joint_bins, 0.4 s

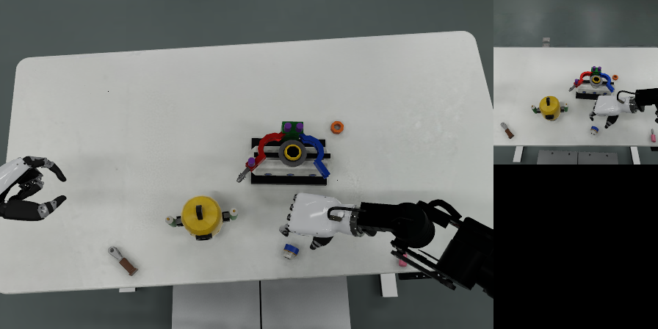R joints 43 -35 22 97 -130 18 22, 281 -82 48, -46 23 -86, 45 89 1, 49, tips -42 117 190, -43 182 204, -49 122 152, -69 128 142, -89 134 133. L joints -55 92 -6 -96 43 -19 -19, 349 346 220, 10 -86 -50, 99 12 1, 26, tips 37 98 198, 41 159 210, 44 111 155, 65 115 148, 87 119 142. Camera 158 27 959, 30 0 -95, 0 -100 0

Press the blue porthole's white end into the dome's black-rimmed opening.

134 127 119 128 134 124 124 146 128 128 128 128 128 128 128 128 128 128 128 128 128 128 128 128 128 128 128 128 128 128 76 128 128 128 128 128 128 128 128 128 128 128 128 128 128 128
